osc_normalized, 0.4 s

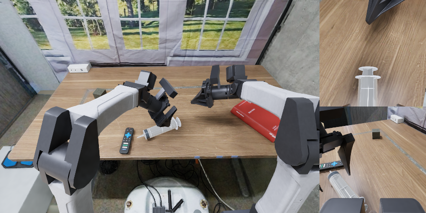R 455 -135 146, 35 87 -36, 93 -38 -2, 0. L 400 2 106, 21 -66 -72, -94 -34 4, 74. Camera -15 34 624, 69 -2 -72, -5 -100 -2

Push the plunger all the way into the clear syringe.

[0.000, 0.000, 0.000, 0.000, 0.000, 0.000, 1.00, 0.000, -0.006, -0.011, 0.005, 0.012, -0.005, -0.99]
